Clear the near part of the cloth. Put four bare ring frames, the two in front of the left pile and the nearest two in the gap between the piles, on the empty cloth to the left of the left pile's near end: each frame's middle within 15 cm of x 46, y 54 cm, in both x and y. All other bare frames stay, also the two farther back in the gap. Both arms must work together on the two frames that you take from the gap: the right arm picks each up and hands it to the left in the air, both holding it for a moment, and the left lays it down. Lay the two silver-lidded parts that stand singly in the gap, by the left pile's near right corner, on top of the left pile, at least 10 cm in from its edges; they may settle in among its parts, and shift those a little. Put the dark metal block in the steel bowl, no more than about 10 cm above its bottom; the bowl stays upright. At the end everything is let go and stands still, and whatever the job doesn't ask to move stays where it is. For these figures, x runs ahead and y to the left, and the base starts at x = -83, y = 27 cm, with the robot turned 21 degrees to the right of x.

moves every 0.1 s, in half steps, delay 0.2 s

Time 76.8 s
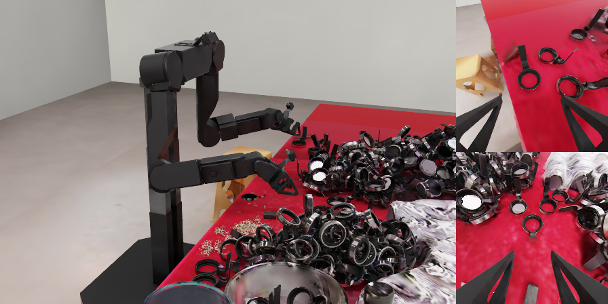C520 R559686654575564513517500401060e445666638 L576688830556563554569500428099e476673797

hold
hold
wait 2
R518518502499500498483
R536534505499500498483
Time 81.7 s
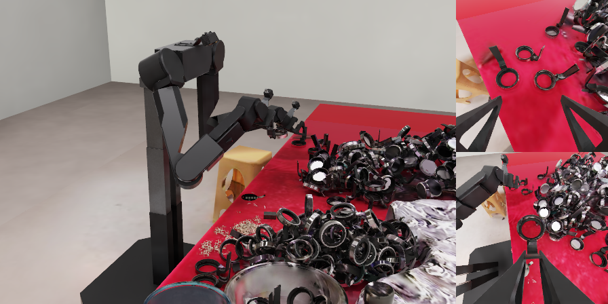C520 R539642699545564562581500442021e467655627 L585681812569564533550492414099e480672801

L461336215501620480500e594460556
L388362239508620482500e590454555
L335396278517620487500e584450551
L310432340520608490500e573450545
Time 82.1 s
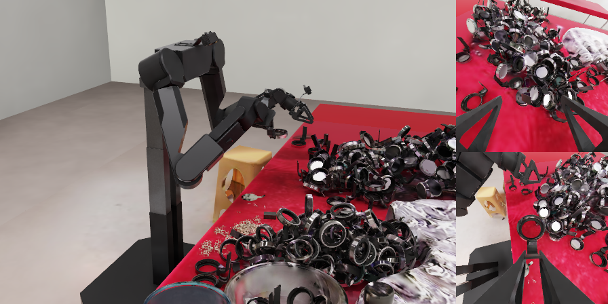C520 R539642699545564562581500442021e467655627 L586652757576557468471485405099e497666812

L319456398520590490500e561454536
L350476444517570494500e545464528
L408484473509542496500e529476514
L467490493505516496500e517488506
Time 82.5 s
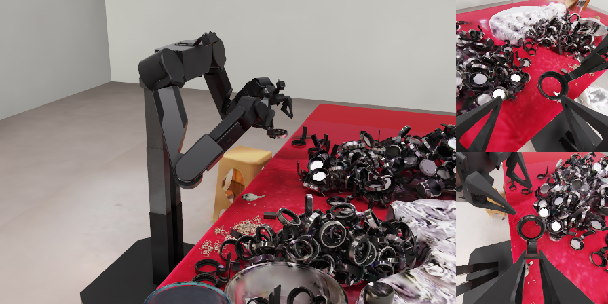C520 R539642699545564562581500442021e467655627 L550642727540563433415497447099e510657820

L495492498501506497500
L502494499
L502496499
L502496499
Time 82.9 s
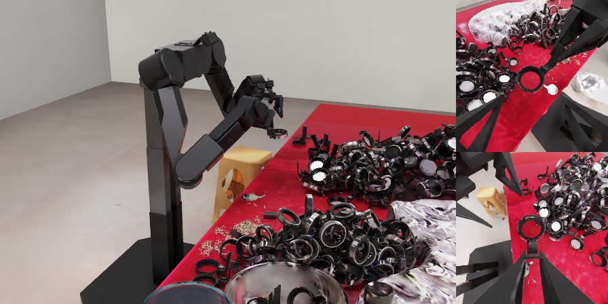C520 R539642699545564562581500442021e467655627 L542641725532564430409500458099e512655822

L502496499
hold
hold
hold
hold
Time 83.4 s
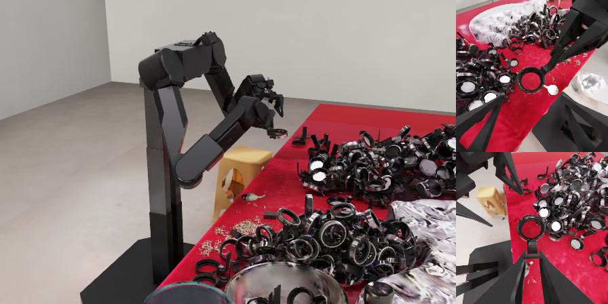C520 R539642699545564562581500442021e467655627 L542640725532564430409500458099e513655821

L506514487500496500500
L512528476501492497500
L516538468502492499495e506514476
L513542463500496504495e510510477
L513530478
L518524485
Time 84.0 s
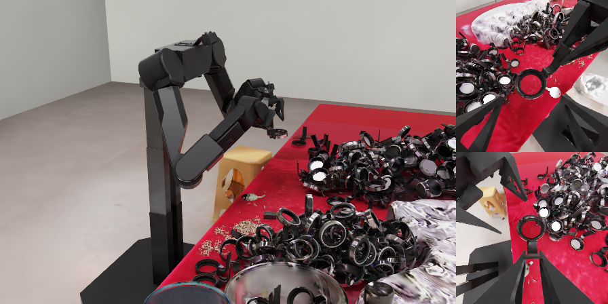C520 R539642699545564562581500442021e467655627 L543644721535564432410503456096e514656819

L514520480
L514522480
L512518482e513500491
L511512489e516494498
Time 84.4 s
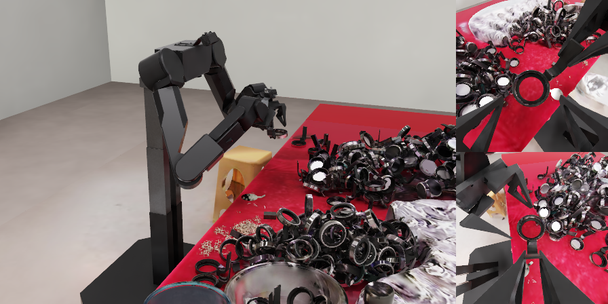C520 R539642699545564562581500442021e467655627 L545648718535565432410502456094e515657817

L512512491
L512516493
L514518492
L510514492
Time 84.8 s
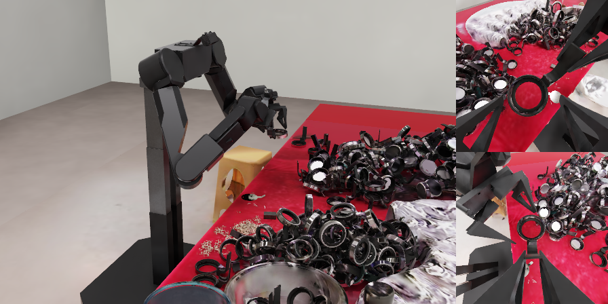C520 R539642699545564562581500442021e467655627 L546649714534564431410501456094e517657815

L510510494
L509510495e510496498
L509508495500498500460e510496498
L506506498502498499460
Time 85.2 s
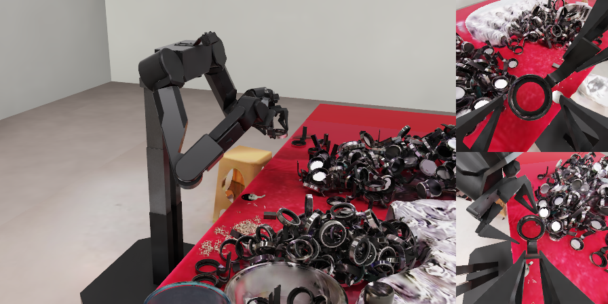C520 R539642699545564562581500442021e467655627 L547651714535564432410502456094e517656815

L506506500502498499460
L502506499500498500460
L501504497500498500460
L500504500500498500460
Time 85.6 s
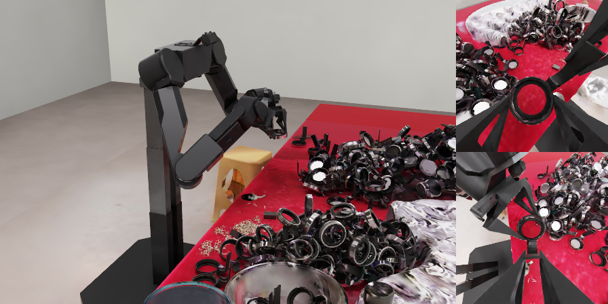C520 R539642699544565562581500442021e467655626 L548651713535564432411501455072e518656815

L502504499
L503504501
L503504501
L503504501
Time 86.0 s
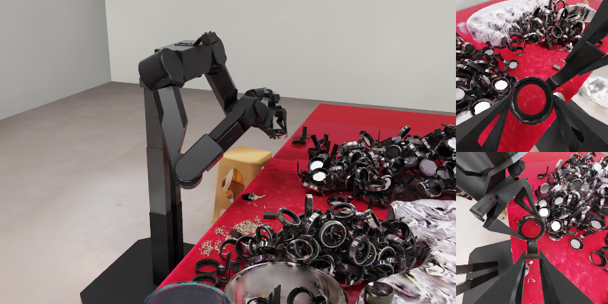C520 R539642699545565562581500442021e467655626 L548651713536564432411502455072e518656815

L503504501
L503504501
L502504499
hold
R500502500500500500521 L503504501
R500502500500500500521 L503504501
R498502501498498501517 L501504502
L496498500
L496498500
L496498500
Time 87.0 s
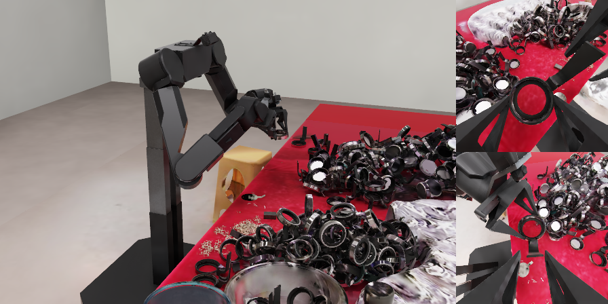C520 R539642699545564562581500441039e467655626 L549652713537565433411503454072e518656815

hold
R489488487
R478472472
R477458462499502498512e486448435
R479452457498502494512e487432421
R478454459493498494536
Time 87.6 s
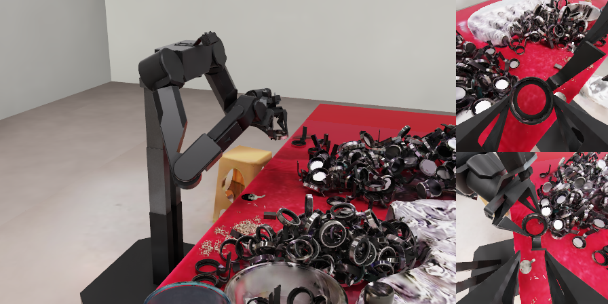C520 R536640697543564564581503442042e466653624 L549652713536565433411503454072e518656815

R476456471499500496530
R488468485499500496517e495462465
R496482489e499466470
R497498493
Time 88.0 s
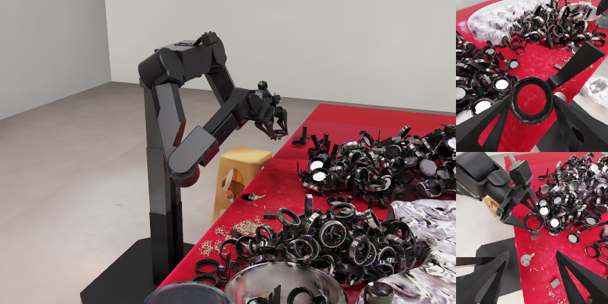C520 R532632691544564563581502442079e464644614 L548652713536565433411503454072e518656815

hold
R497498503
R496498501
R497500503
hold
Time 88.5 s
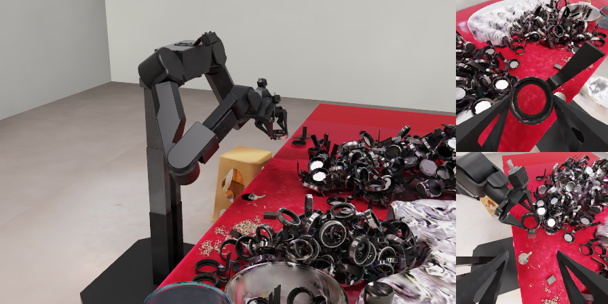C520 R532630689545565561581499441080e464640610 L548652713536564433411503454072e518656815

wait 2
L512508508497492503490e491502505
L542530537490470513490e459508522
L581568589485442521490e418512544
L612614656489414526490e382508561
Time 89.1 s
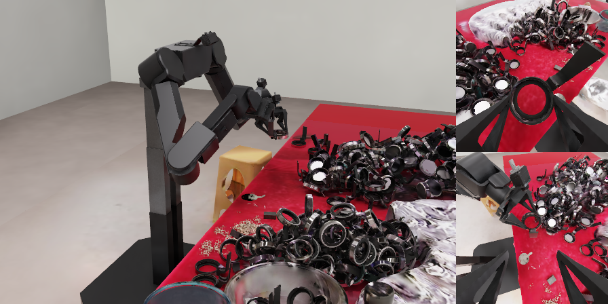C520 R532630689545565561581499442080e464640610 L550652714538562432413499451072e515657816

L613646731497396525490e363496572
L588654798508388516490e356476577
L541598701514434509490e414478548
L511584710519440505490e422472541
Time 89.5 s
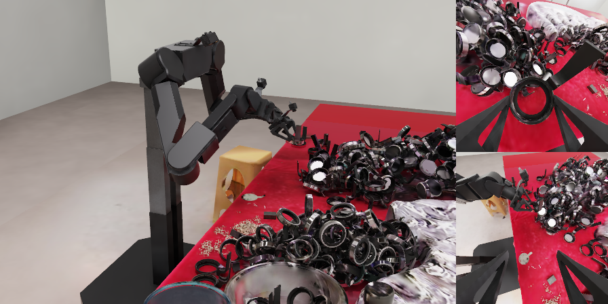C520 R532630689545565561581499441080e464640610 L570671748566561457459481411072e494658826

L504556756522424491490e415464541
L481562702521446505490e429470534
L466550655520464507490e450470526
L490506613515470494490e472482515
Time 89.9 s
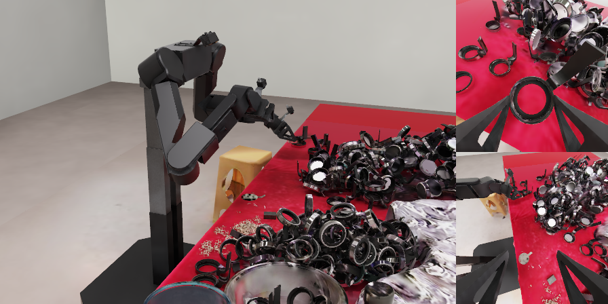C520 R532630689545565561581499441080e464640610 L572686794577564501508492401072e476652835

L488508582511480500490e481486512
L492514524505496502490
L502504506
L503502503
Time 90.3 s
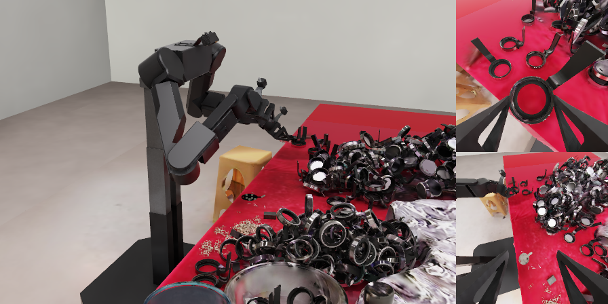C520 R532630689545565562581499442080e464640610 L568689812575564518524499403072e468648839

L506500504
L506500504
L504502505
L501502504
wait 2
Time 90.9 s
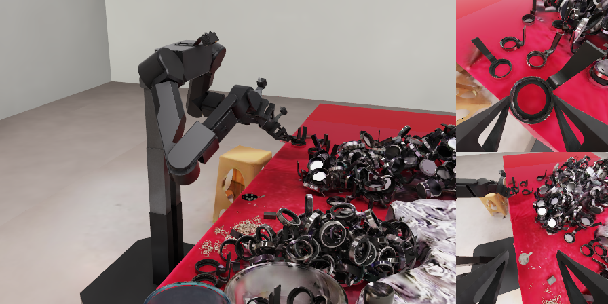C520 R532630689545565562581499442080e464640610 L568690812575564518524499403072e468648839

hold
L514520503
L526538507
L531552509
L526558507
L519564505
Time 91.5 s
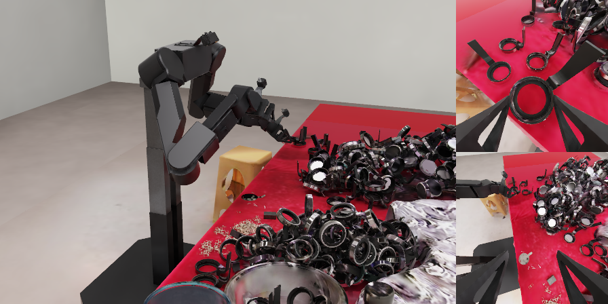C520 R532630689545565562581499442080e464640610 L572693814576562519523501403072e471649838

L512566504
L499556498496498506490
L493540494496498506490
L495520493
